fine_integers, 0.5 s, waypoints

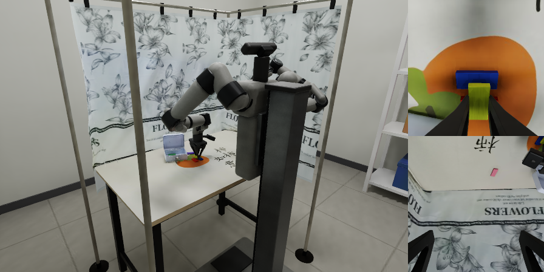R 274 -252 349, 55 4 -83, 0 100 5, 89. L 381 3 30, 0 0 -100, -99 15 0, 19. Camera -625 811 618, 72 -61 -34, -65 -76 0
27359,-25189,34912,180,25541,677,8937,38111,311,2988,20471,-23824,0,1923

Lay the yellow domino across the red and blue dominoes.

27359,-25189,34912,180,25541,677,8937,38241,463,2388,20396,-23923,-15,3190
